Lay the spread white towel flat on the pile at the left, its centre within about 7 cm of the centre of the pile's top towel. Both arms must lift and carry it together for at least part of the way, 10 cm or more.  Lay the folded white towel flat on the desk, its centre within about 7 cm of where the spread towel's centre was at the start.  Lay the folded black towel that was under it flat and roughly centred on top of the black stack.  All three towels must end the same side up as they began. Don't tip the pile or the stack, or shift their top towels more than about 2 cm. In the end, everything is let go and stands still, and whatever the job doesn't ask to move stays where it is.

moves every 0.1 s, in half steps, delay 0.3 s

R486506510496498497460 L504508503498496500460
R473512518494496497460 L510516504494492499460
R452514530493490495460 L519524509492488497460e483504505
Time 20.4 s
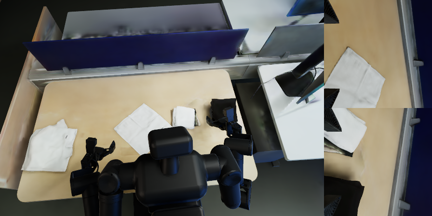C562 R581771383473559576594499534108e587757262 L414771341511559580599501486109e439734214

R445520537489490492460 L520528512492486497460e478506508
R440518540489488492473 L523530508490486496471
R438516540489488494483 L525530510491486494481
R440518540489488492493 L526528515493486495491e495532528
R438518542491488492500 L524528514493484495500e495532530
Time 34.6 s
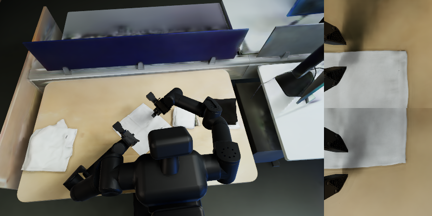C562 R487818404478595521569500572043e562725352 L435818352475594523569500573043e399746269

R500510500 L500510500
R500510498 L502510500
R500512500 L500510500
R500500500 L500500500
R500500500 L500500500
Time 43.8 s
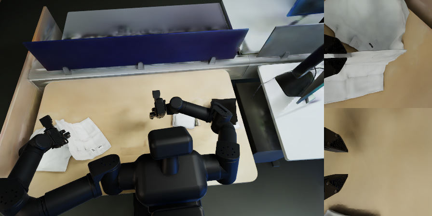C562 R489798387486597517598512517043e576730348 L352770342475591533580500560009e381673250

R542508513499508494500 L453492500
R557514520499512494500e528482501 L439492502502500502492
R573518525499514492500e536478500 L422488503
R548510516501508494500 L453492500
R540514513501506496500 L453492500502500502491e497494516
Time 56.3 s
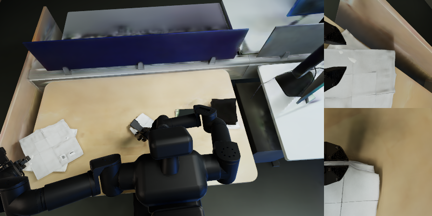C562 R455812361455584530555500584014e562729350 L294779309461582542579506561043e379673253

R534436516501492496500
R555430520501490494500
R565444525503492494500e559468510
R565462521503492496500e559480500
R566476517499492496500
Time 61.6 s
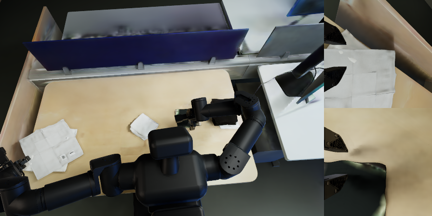C562 R547815380500600502479498598044e602697348 L294779309461582542579506561043e379673253

R502512498
R503512496
R503514496
R503512496
R503508494
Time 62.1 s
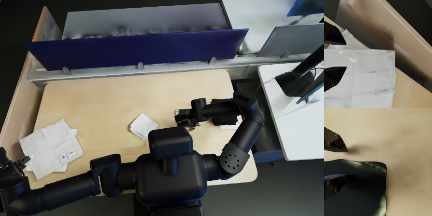C562 R547818380500600502479498598044e602699348 L294779309461582542579506561043e379673253

R501504496
R501504496
R503504496
R503504494
R503504494
R503502496
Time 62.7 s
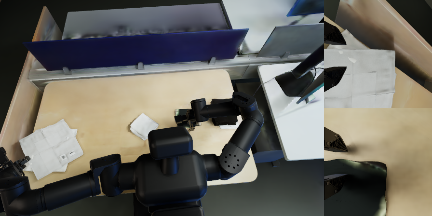C562 R548819380500600502479498598044e601699349 L294779309461582542579506561043e379673253

R501502496
hold
hold
R502502498500500500460
R502502498500500500460
R501502492498500500466
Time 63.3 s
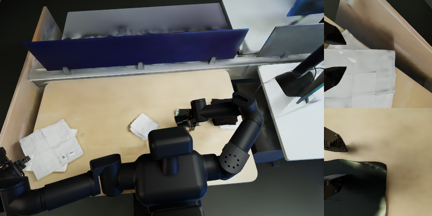C562 R548820380500600502479498598044e601699349 L294779309461582542579506561043e379673253

R503500494498500500483
R505498497498500500492
R504500499500500500492
R502500498500500500492
hold
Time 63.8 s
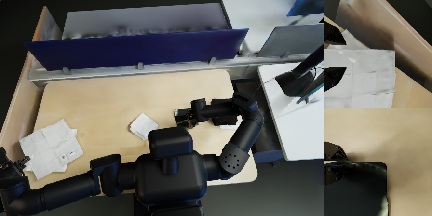C562 R547819380500600501479499598009e602699348 L294779309461582542579506561043e379673253

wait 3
R502486502
R501472504
R496440513
R493416517
R489400531504502501492
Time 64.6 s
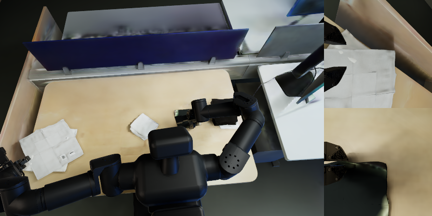C562 R548817379500600500479500598009e603697348 L294779309461582542579506561043e379673253

R485394538
R481390552504504503492e507460495
R484390560504508503492e501464496
R483390564504508503492
R485388566504508501492
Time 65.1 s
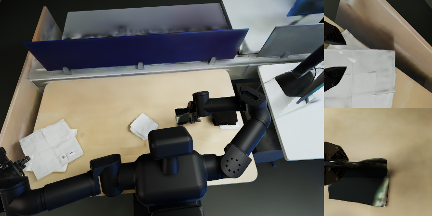C562 R548795383501600499481501598009e604686347 L294779309461582542579506561043e379673253

R493388564506508501492
R504388558506508501492
R522388550504508501492e511466484
R532386548504510501492e516470478
R541398546504510503492
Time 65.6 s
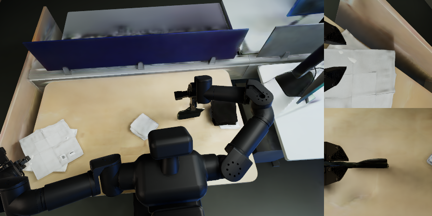C562 R547769396501600498489502599009e604676345 L294779309461582542579506561043e379673253

R547404547506510503492
R560438541504510501492
R563466535504506501492
R564482529502506500492
R566486530502506500492
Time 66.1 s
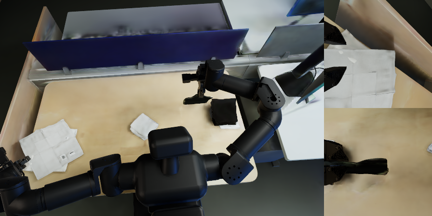C562 R558747405501600500496500600009e608669340 L294779309461582542579506561043e379673253

R566490530502506500492
R568492530502508500492e520520487
R545494522e514518492
R541500519
R555498524
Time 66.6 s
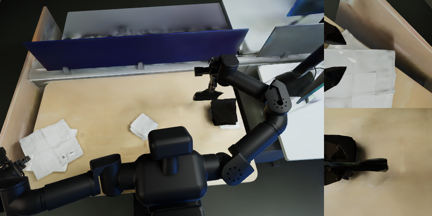C562 R576745412502600500501500600009e613670336 L294779309461582542579506561043e379673253

R570500528502504500492
R546500518
R546502518
R557504524
R570508528
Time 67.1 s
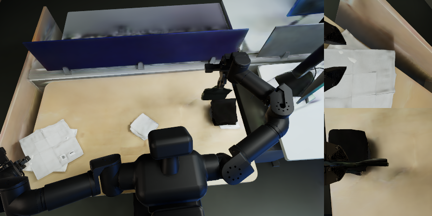C562 R589746416501600500503500600009e616674335 L294779309461582542579506561043e379673253

R546504518
R547508512
R557514512
R551514509
R527524482
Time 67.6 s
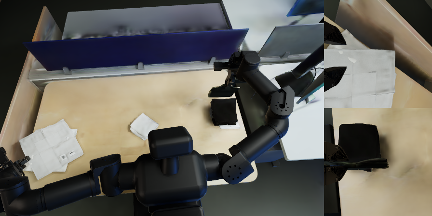C562 R601748421501600500502500600009e617676334 L294779309461582542579506561043e379673253

R513536460
R506526466
R498520465
R496526455
R497532449
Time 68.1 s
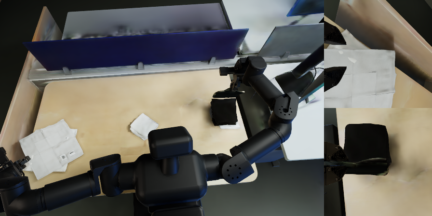C562 R609756415501600499503501600009e622679328 L294779309461582542579506561043e379673253

R494532450
R495534448e526532454
R497534449e524532455
R494542452
R495548459
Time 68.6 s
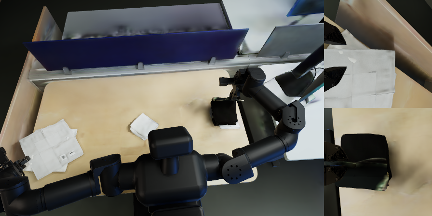C562 R609764403502600500503500600009e628684319 L294779309461582542579506561043e379673253

R496540467
R497544469
R499550473
R499546473
R499536480
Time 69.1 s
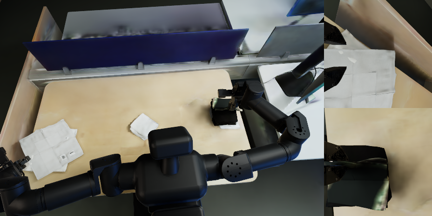C562 R608775392501600501503499600009e632689311 L294779309461582542579506561043e379673253

R499530484
R498526486
R498520489
R499514494
R499512496
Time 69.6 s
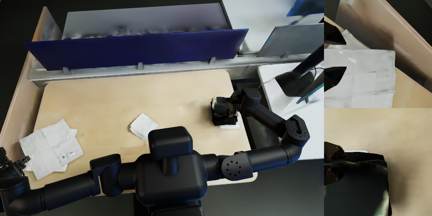C562 R608786386501600500503500600009e633691308 L294779309461582542579506561043e379673253

R498510498
R499508496
R499508496
R498508498
R500506500
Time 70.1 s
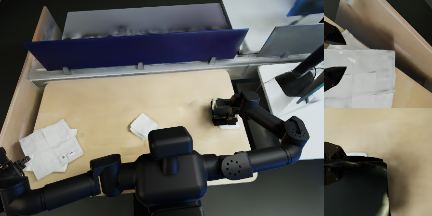C562 R608789384501600500503500600009e633692308 L294779309461582542579506561043e379673253

hold
R499498504
R499496506
R499496506
R499496504
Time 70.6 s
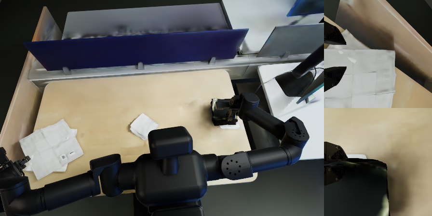C562 R608791383501600500503499600009e633692307 L294779309461582542579506561043e379673253

R499498504
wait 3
R500498500500500500536
R500496500500500500536
R496480497500500500529
R493464495500500500512
R473448481
R457440466
R451454465
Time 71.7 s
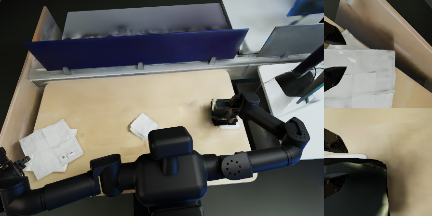C562 R608787383501600500503500600043e634692306 L294779309461582542579506561043e379673253

R460472473
R470484476
R477486482
R482488485
R486492487
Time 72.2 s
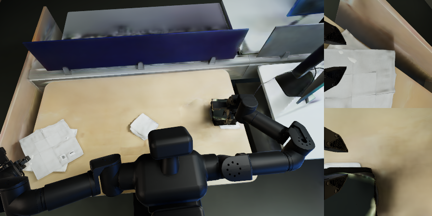C562 R598778375501600501503499600044e635693301 L294779309461582542579506561043e379673253

R491496492
R493496495
R491494492
R490494490
R492494490
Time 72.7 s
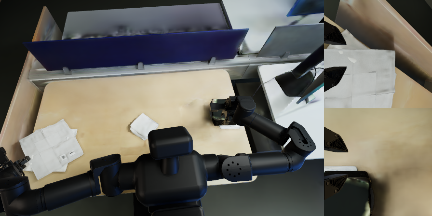C562 R595776373501600501503499600044e635693300 L294779309461582542579506561043e379673253

R491494492
R495496495
R496498497
hold
hold
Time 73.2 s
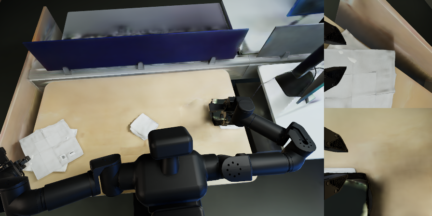C562 R593775371501600501503499600044e635693300 L294779309461582542579506561043e379673253

hold
hold
hold
hold
hold
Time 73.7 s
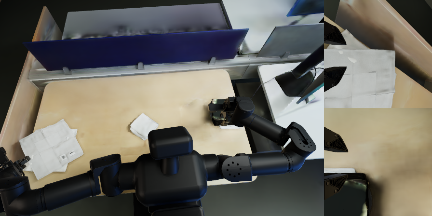C562 R593774371501600501503499600044e635693300 L294779309461582542579506561043e379673253

hold
hold
hold
hold
hold
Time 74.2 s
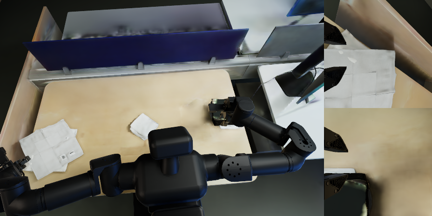C562 R593774371501600501503499600044e635693300 L294779309461582542579506561043e379673253

hold
hold
hold
hold
hold
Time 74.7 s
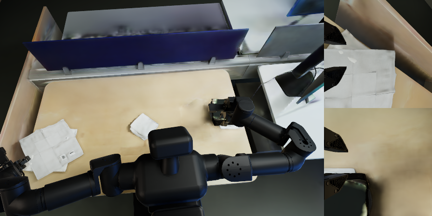C562 R593774371501600501503499600044e635693300 L294779309461582542579506561043e379673253

done
